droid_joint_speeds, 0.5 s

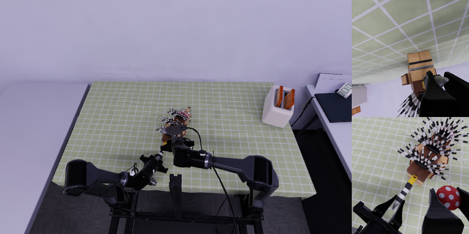R joints 76 97 -85 -41 67 77, 222 50 214, 63 12 -76, 19 -98 0, 31. L joints -74 70 -14 83 42 68, 198 142 82, 75 -21 -63, 41 89 19, 18. Camera -195 18 1016, 57 4 -82, 3 -100 -2

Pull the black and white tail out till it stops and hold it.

[0.00, 0.00, 0.00, 0.00, 0.00, 0.00, 1.00, -0.01, 0.00, -0.01, -0.02, 0.00, 0.01, 1.00]
